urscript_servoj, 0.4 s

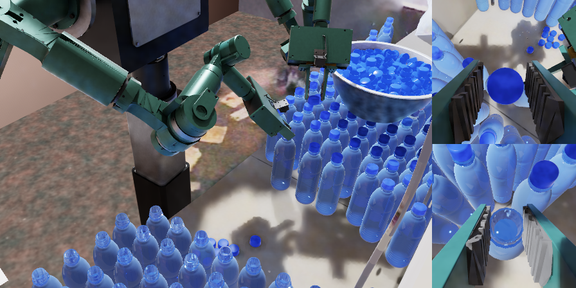R joints -38 104 9 -80 14 77 59, 341 127 223, 47 46 -75, 71 -71 1, 24. L joints 52 80 -60 -127 -39 104 -11, 385 165 335, 30 -60 -74, -89 -46 1, 32. Torso joints 237. Base. Camera 697 -691 873, -46 64 -62, 81 58 0
servoj([-0.6606, 1.8193, 0.1552, -1.3925, 0.2507, 1.3361, 1.0352]) # right
rq_move(179) # right
servoj([0.9138, 1.3876, -1.0434, -2.2108, -0.6788, 1.8185, -0.1908]) # left
rq_move(154) # left
set_torso([0.237])
set_base([0.000, 0.000, 0.0000])

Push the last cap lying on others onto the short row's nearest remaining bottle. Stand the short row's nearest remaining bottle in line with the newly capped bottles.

servoj([-0.6864, 1.8496, 0.1486, -1.3103, 0.2231, 1.2791, 1.0274]) # right
rq_move(189) # right
servoj([0.9907, 1.5764, -1.1582, -2.2461, -0.4948, 1.9909, -0.0431]) # left
rq_move(164) # left
set_base([0.000, 0.000, 0.0001])
